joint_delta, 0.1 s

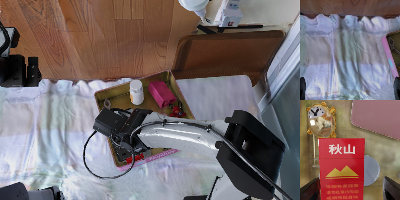R joints 60 89 56 -47 13 38, 182 10 80, 28 4 -96, 34 -94 5, 69. L joints 13 77 99 -84 5 12, 275 278 325, 48 2 -88, 1 -100 -2, 98. Camera -116 -23 823, 53 -3 -85, -5 -100 0

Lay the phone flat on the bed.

R441479535479453332501
